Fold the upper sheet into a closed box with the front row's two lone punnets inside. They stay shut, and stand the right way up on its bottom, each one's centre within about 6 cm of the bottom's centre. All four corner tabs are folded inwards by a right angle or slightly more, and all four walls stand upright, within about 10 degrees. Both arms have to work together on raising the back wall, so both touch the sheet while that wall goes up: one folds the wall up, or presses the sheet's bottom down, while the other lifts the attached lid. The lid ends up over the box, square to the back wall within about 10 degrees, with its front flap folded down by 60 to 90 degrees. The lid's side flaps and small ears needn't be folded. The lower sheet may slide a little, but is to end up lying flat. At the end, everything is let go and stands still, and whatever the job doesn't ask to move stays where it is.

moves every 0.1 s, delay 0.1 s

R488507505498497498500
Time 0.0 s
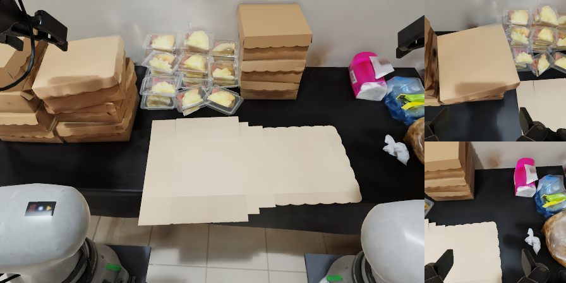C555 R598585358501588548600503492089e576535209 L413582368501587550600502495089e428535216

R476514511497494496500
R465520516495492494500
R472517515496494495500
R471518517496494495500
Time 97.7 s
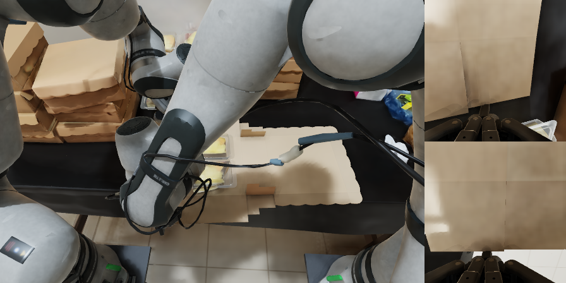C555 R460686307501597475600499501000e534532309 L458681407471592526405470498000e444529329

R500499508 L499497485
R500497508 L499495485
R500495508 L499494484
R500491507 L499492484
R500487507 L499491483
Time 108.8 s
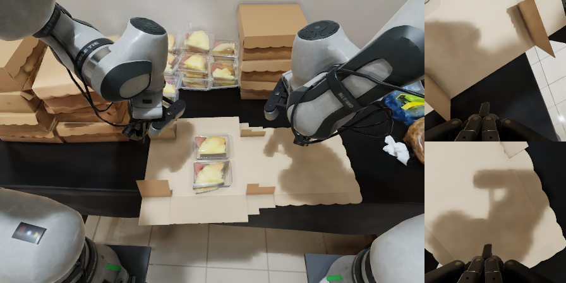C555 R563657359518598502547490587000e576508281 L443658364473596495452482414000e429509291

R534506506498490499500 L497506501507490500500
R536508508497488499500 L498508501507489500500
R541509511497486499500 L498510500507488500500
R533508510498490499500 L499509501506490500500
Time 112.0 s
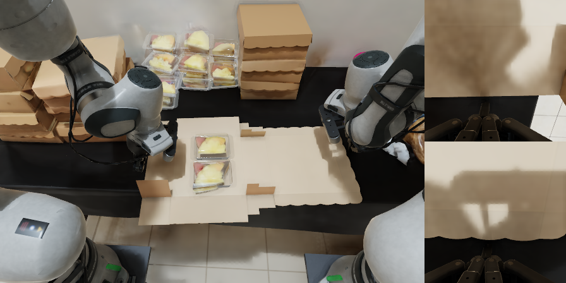C555 R607682370526597499497502600000e581520314 L438680355474596497501498400000e430514310

R498502503 L505503507
R498502503 L504503506
R498502502 L503503503
R498502501 L502502502
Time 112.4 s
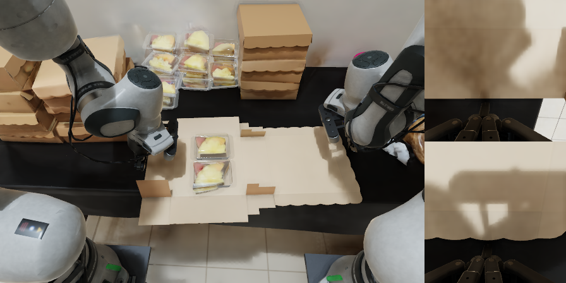C555 R607682370526597500499501600000e581520314 L439681357475597499502499400000e430515311

R499502501
R499502500
R499502500
R499502500
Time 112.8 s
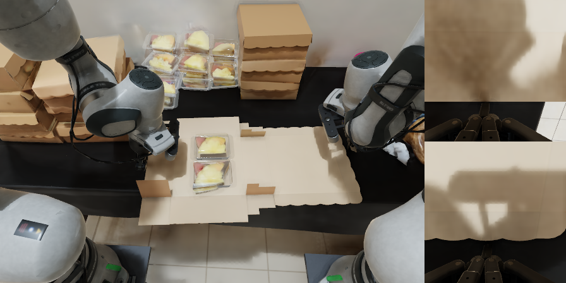C555 R607682371526597500499500600000e581520314 L440681357475597499502500400000e430515312

R499502500
R499502500
R499502500
R499502500
R499502500
R499501499 L502499499
R499501498500500501500 L504500499
R499501498 L507500499
R499501498 L510501499
R499501497 L513501499
R499501497 L515501500
R499501497 L517501500
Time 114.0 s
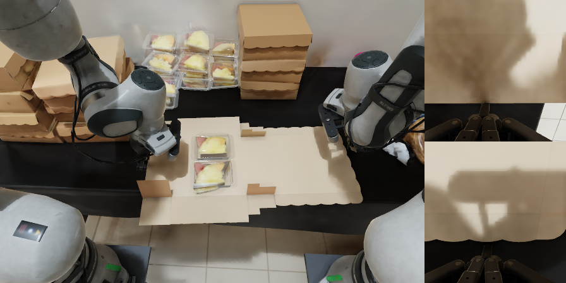C555 R607682371526597500499500600000e581520314 L441681357475597500502500400000e431515312

R499501497 L519501500
R499501497 L517502499
R499501497 L516502498
R498500497 L514502498
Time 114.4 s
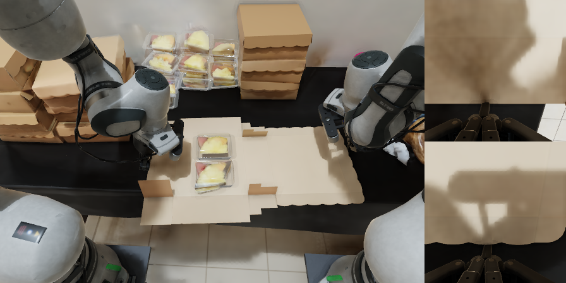C555 R607682371526597500499500600000e581520314 L443681358474597500501501400000e432515312

R497499497 L512501498
R496496497 L511500497
R495494497 L507499497
R494490497 L504496497
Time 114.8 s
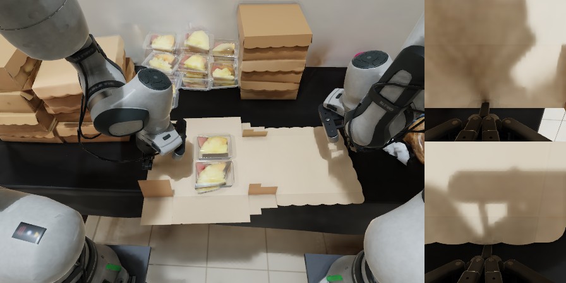C555 R607682371526597500499500600000e581520314 L445681358475597501501501400000e432515312

R493486497 L503494498
R493485497 L503490498
R494484496 L502486498
R493483496 L502480498
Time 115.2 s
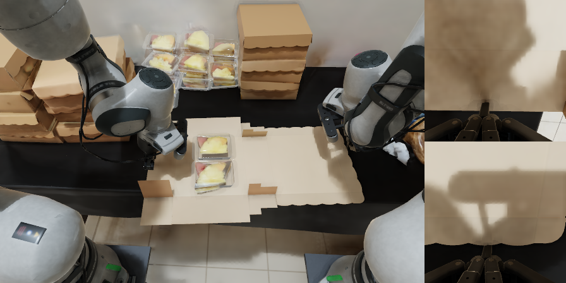C555 R606681371526597501498500600000e581520314 L446680358476597500503501400000e432515311

R492482495 L501475498
R490481494 L503470496
R489480493 L505467495
R487480492 L508466493
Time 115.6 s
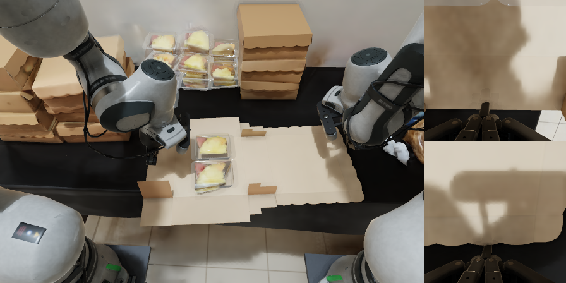C555 R605680372526597501499499600000e581519313 L449676359476597500503501400000e432513307

R486480490 L511466491
R485481489 L514469490
R484482488 L516472490
R491483488498499505500 L505478491498502497500
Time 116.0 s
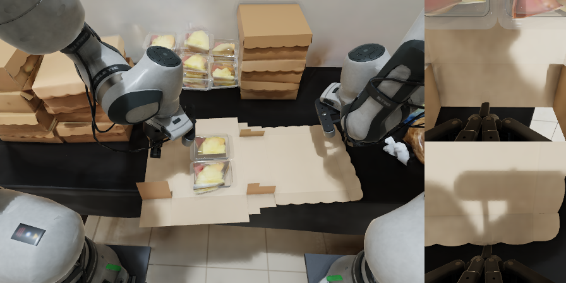C555 R603678373526597502499499600000e580518311 L453668359476597501504502400000e432510299

R499483488498499508500 L494483492498502494500
R508485488498499506500 L481488492498502496500
R515487488499499503500 L474493492
R519491489 L473498493
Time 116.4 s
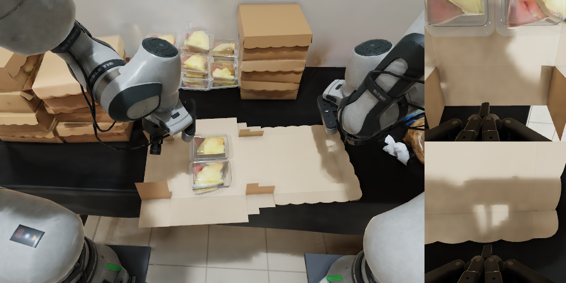C555 R604676373522597500500499600000e581517309 L453664359479598500503501400000e431509293

R519495490 L475502493
R514495491 L476512494499502496500
R510495491499497502500 L476520495500502492500
R505495492499497502500 L482523496500502493500
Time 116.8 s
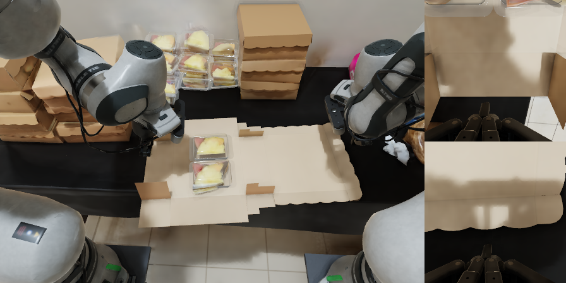C555 R608676372522598500501499600000e583517309 L447665358481598500503501400000e429509293

R503495492499497501500 L488525496499502495500
R502495493 L498520496498502498500
R501494493 L505514497
R501494494 L511504499499501496500
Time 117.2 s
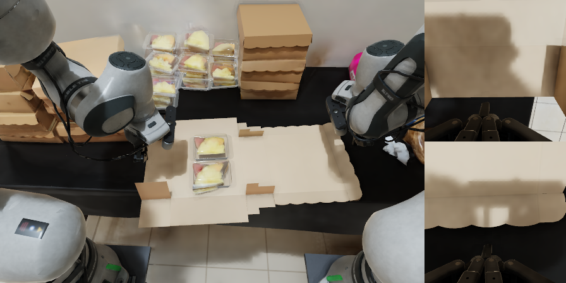C555 R609676371522598500499500600000e583517309 L444672357486599500502500400000e429510298

R501494495 L515496502500500493500
R499494497 L519489501499500491500
R498495498 L521484499499501491500
R497497499 L522481498500502491500
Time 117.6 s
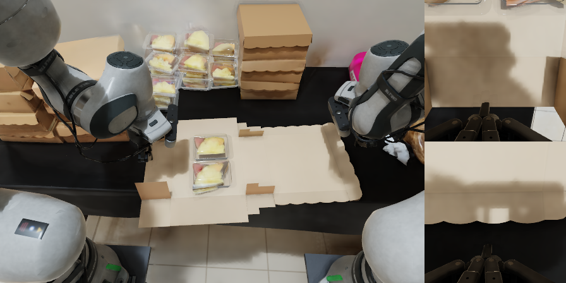C555 R610675370521598500498500600000e584517308 L448671358492600500504500400000e429510298

R498499499 L523479497501503491500
L516484495500503494500
L514486493500503495500
L512489492499502495500
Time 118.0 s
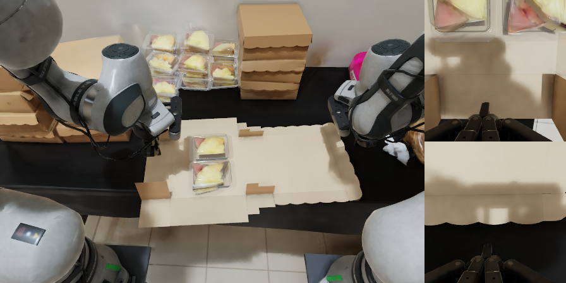C555 R609675370521598501498500600000e584516306 L455667359500600501503501400000e430509294

L512490491499502495500
L511491491499502495500
L509492491499502495500
L508492492499502496500
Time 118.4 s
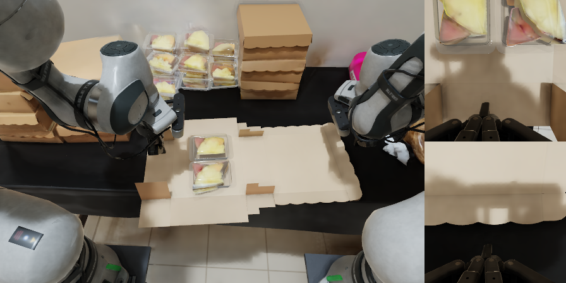C555 R609675370521598501498500600000e584516306 L459665359505600501503501400000e430509292

L506493492499502496500
L506493493499501496500
L506493493499501496500
L504494493499501497500
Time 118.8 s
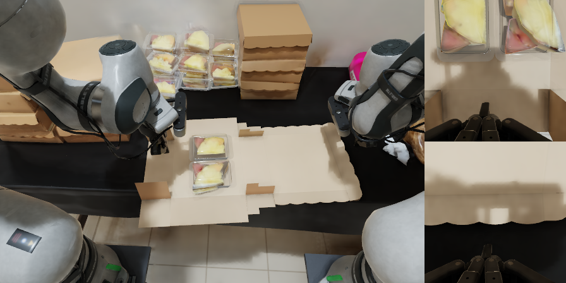C555 R609675370521598500498500600000e584516306 L461664359508600501503501400000e430509291

L502495494499502498500
L500495494
L499496494
L499496494
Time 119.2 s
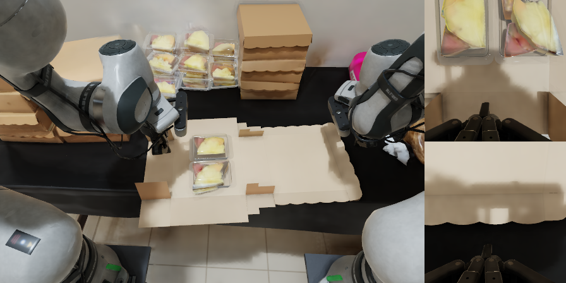C555 R609675370521598500498500600000e584516306 L462664359509600502503501400000e430509291

L499496494
R501500502 L499496494
L499497495
L499498496
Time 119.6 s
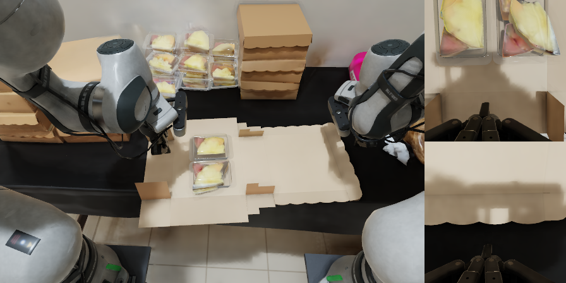C555 R609675370521598500498500600000e584516307 L462663358510599501502501400000e430508290

L499499498
hold
hold
hold
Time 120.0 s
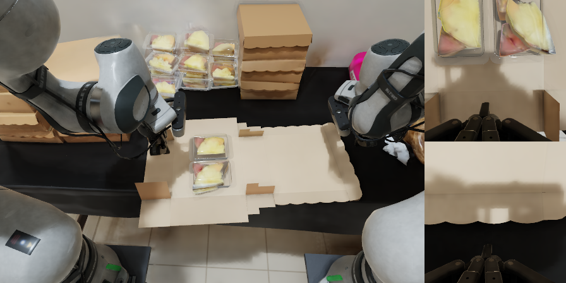C555 R609675370521598500498500600000e584516307 L462663357510599501501500400000e429508288

hold
L487508499499499506500
L473516498499499511500
L469518498499498513500
L464523498499497515500
L463526498499496517500
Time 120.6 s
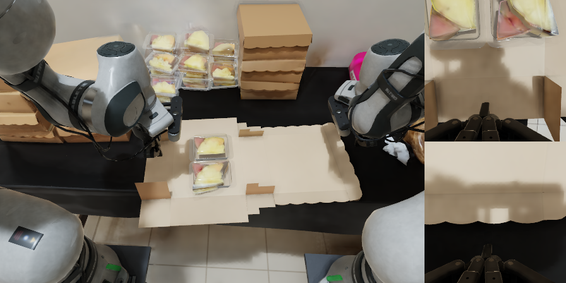C555 R609675370521598500498500600000e584516307 L453666356499600500500500400000e429508290

L469524498500496515500
L469526499500496515500
L468526500500497516500
L472524503500497514500
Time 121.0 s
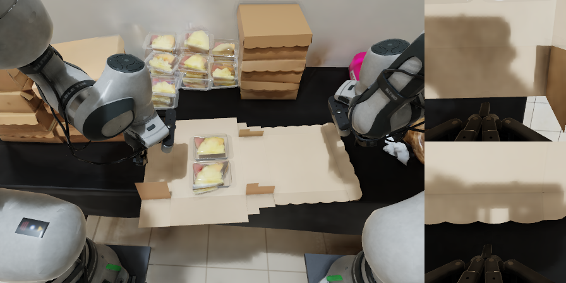C555 R609675370521598500498500600000e584516307 L443671354484599500501500400000e428509296

L484525506500497509500
L496526507500497504500
R493495504500499497500 L502525506
R487492507501498495500 L505523505
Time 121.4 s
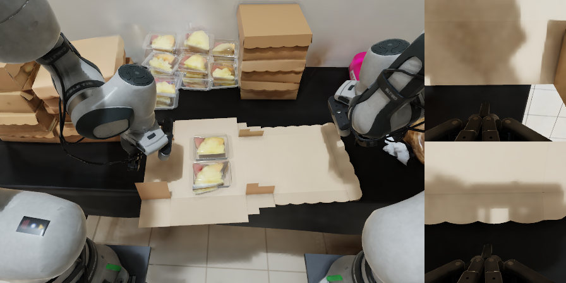C555 R609675370521598500498501600000e584516307 L436676354474597499503500400000e428511303

R487491507501498495500 L506518505
R492498504501500496500 L508515505
R498503501501501497500 L509512505
R503508500502502498500 L509511505
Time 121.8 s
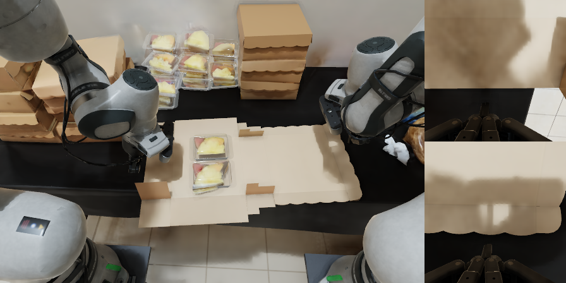C555 R605674372524597500495501600000e582516307 L436679354473596498504499400000e429513308

R504511500502502498500 L509511504
R503512501 L509511504
R501511503 L509510504
R499511504 L509511504
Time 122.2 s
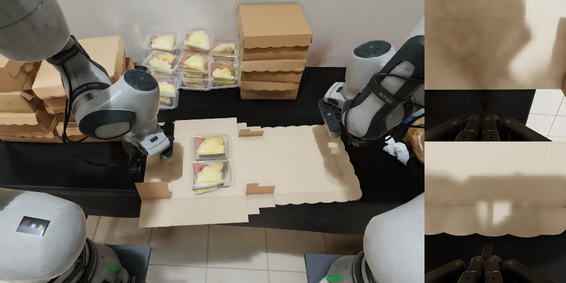C555 R605676371526597499495502600000e581517309 L436679354472596498504499400000e429513309

R499511504 L509511503
R499510504 L509511503
R499507504 L510511503
R500505504 L510511503
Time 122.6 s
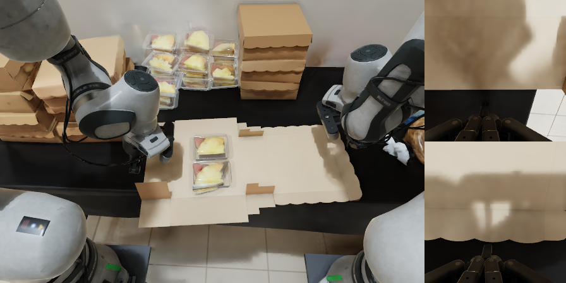C555 R605679371526597499495502600000e581518311 L435680354472596498504499400000e429514309

R500503504 L510510503
R500502504 L510510503
R500502503 L509509503
R500502502 L506507502
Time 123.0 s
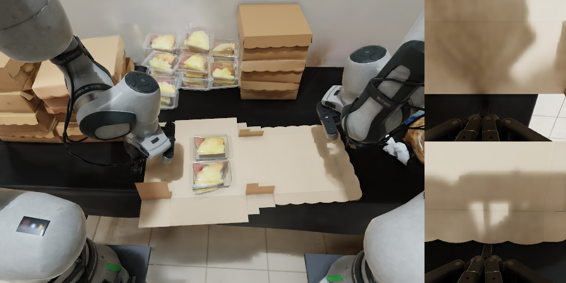C555 R605679371526597500495501600000e581519312 L437681354473596499504500400000e429514311

R500502501 L503504501
L501501501
hold
hold
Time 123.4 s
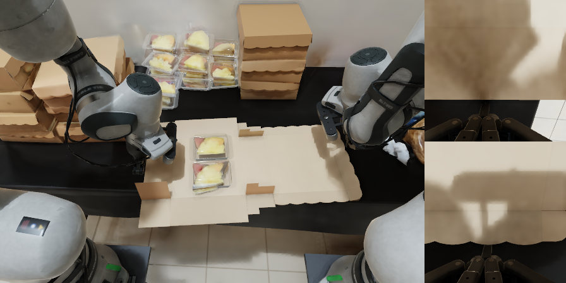C555 R605680372526597501496500600000e581519313 L438682355474596499504500400000e429515312

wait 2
R499500501 L502501501
R497500502 L504500502499500499500
R496500501 L505501502
R494501501 L507501501
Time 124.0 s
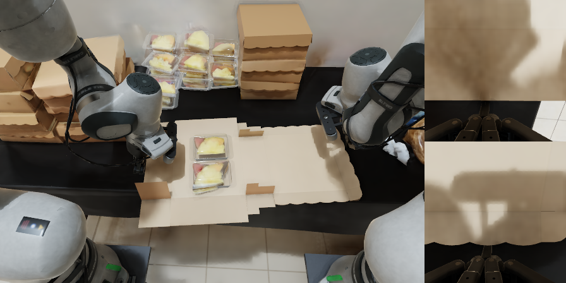C555 R605680372526597501496499600000e580519313 L438682355474597500504501400000e429515313

R494501500 L509501500
R493501500 L512501499
R493501499 L513501498
R494501499 L513501498
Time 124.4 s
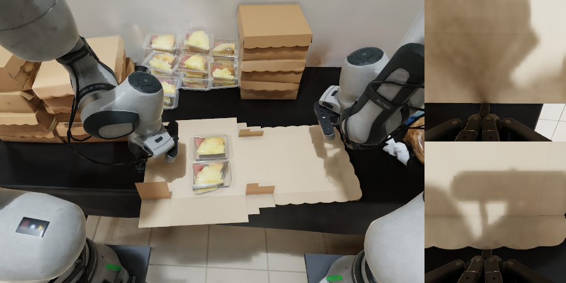C555 R603680372526597502496499600000e580519313 L439682356474597500504501400000e430515313

R500500500 L500500500500500500500
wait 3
R500500499 L501500498
R499500499 L503501496499500499500
L504501496
R498500499 L506501496
R498500499 L507501496
R497500499 L509501496
R497500499 L510501497
R497500499 L511501497
R496500499 L512501497
R496500499 L513500497
R496500499 L513500497
R496500499 L514499497
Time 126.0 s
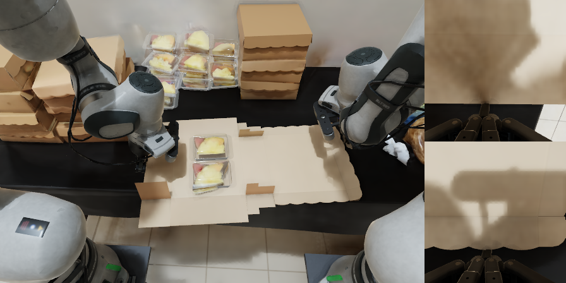C555 R603680372526596501496500600000e580519313 L439682356474597500504501400000e430516313

R496500499 L514498497
R496500499 L514497497
R496499499 L515494497
R496498499 L516492497
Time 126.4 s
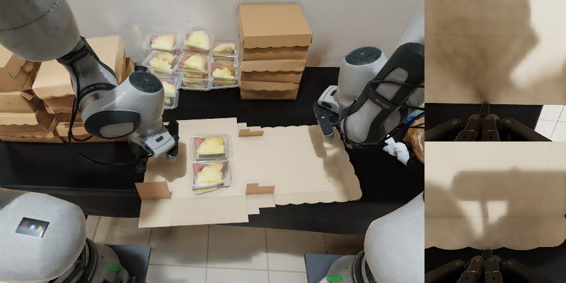C555 R603680372527596501496500600000e580519313 L439682356474597499506501400000e430516313

R494495498 L516488497
R493492498 L516485497499503499500
R491489498 L517478498500504499500
R490486498 L519472499501504498500
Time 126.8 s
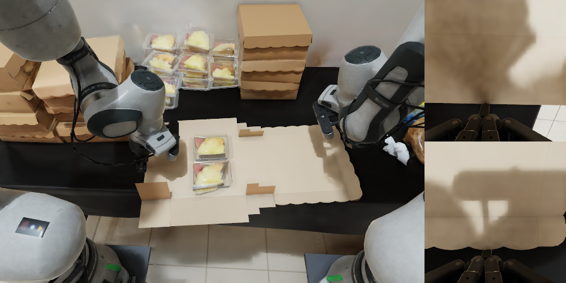C555 R603679373527596501497500600000e580519312 L440682356474596497507499400000e430515312

R488486497 L522466500502504498500
R488487497 L526462500502504498500
R489489495 L530460500503504498500
R495490493 L525460496501504499500
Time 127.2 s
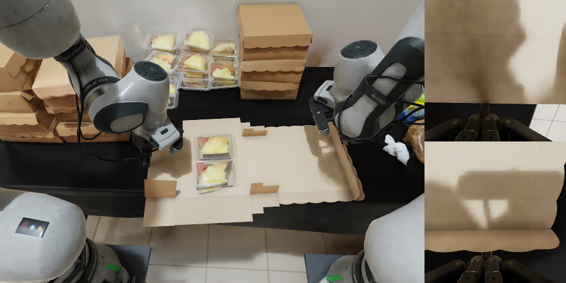C555 R598676374526597502497499600000e579517309 L445676357475597498507499400000e431513307

R501490493 L518463493500503501500
R503490494 L513466492499502502500
R510490494499500503500 L500472492499502499500
R516489495498500507500 L489477492499502495500
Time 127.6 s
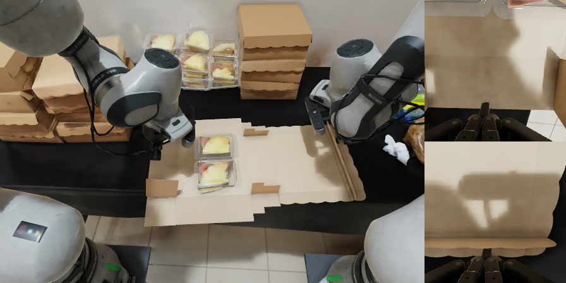C555 R595675373525597502497499600000e579517308 L453669358477597500506501400000e432510299

R525491495498499505500 L477483491499502497500
R531492496 L470488489499502500500
R532497496 L469494490
R530501496 L470498491
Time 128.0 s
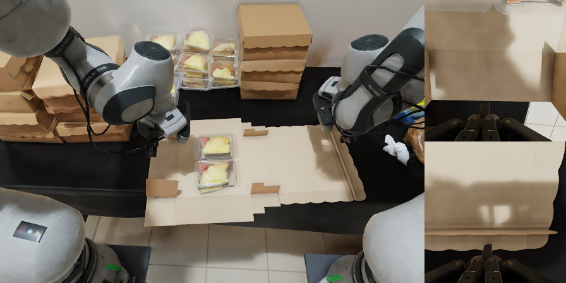C555 R600674373521598500498501600000e581516307 L450666358479598499506500400000e430509294

R523501498 L471507492500503496500
R518501499 L471515493501503492500
R514501499 L477519492500503493500
R513501500 L483521492499502496500
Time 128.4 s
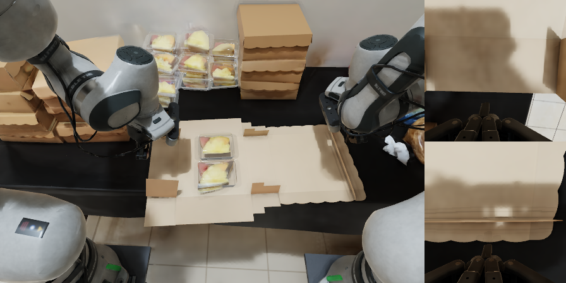C555 R603674372520598499498501600000e582516307 L444669357483599500506501400000e429509295

R513501500 L494515493499502498500
R511501499 L502509495
R507501499 L508499497500501496500
R503501499 L512491499500501493500
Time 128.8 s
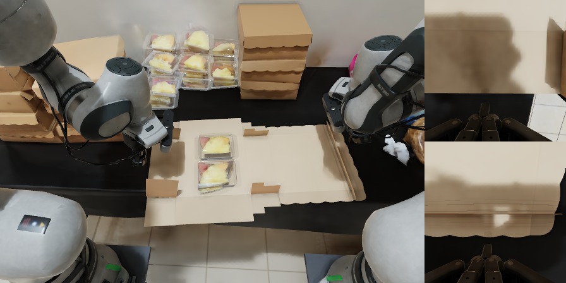C555 R606674372520598500497501600000e583516307 L443674356487599499505500400000e428511301

L516484498500501492500
L517479496500502492500
L519476495501502492500
L519475494502503492500
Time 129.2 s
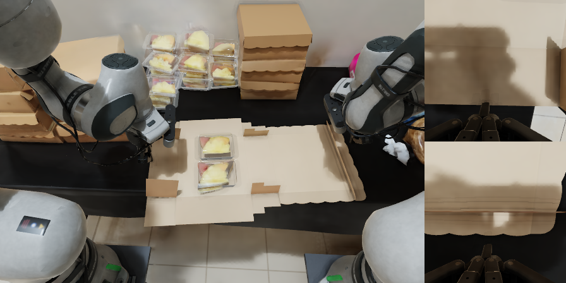C555 R606675372520598500496501600000e583516307 L448672358495600499506499400000e429511300

L512479491501503495500
L510482489501503495500
L508484489500503495500
L508485489500503495500
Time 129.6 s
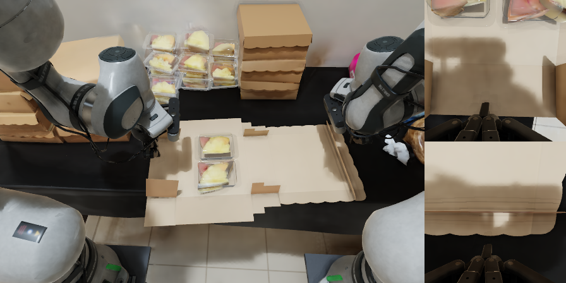C555 R606675372520598500496501600000e583516307 L454669359502600501506500400000e430509295

L507486489500502496500
L505487489499502496500
L504488489499502496500
L502489490499502496500
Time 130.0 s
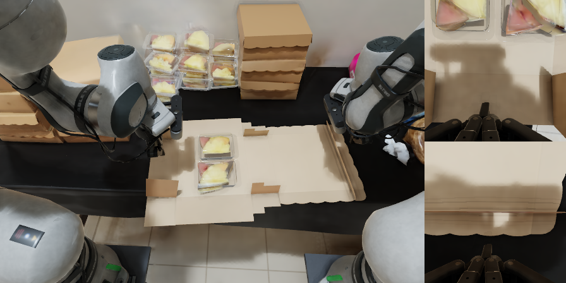C555 R606675372520598500496501600000e583516307 L458667359506600501506501400000e431509294

L503489490499502496500
L504489490499502496500
L502489490499502497500
L500490491499503498500
